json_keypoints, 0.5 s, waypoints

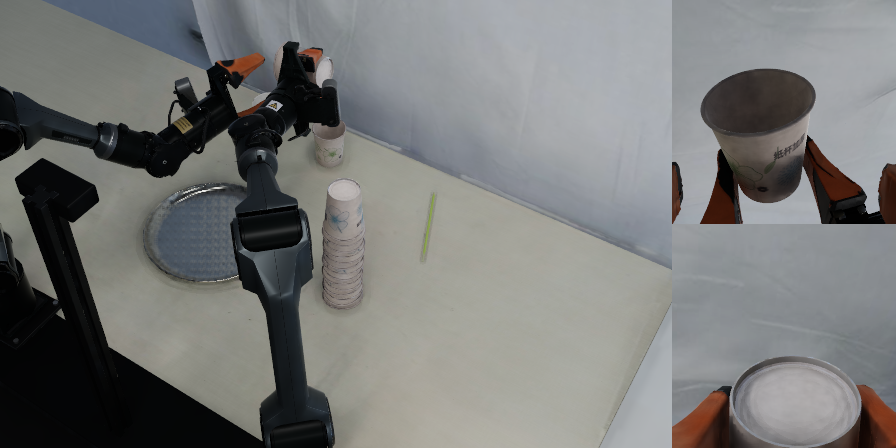R 497 -9 337, 99 12 -9, -7 -15 -99, 56. L 426 54 330, 92 -33 21, -19 8 98, 95. Camera -496 -666 1215, 59 36 -72, 53 -85 0
{"right": {"points": [378.5, -24.4, 348.2, 499.7, -3.5, 374.9, 494.4, -15.3, 299.8]}, "left": {"points": [315.8, 94.0, 305.0, 415.2, 58.8, 386.3, 437.3, 49.5, 273.4]}}

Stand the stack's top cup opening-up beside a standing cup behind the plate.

{"right": {"points": [379.7, -23.6, 348.5, 500.9, -3.8, 371.8, 495.3, -12.3, 302.3]}, "left": {"points": [313.7, 94.4, 298.8, 414.6, 61.7, 379.3, 435.0, 50.2, 266.1]}}
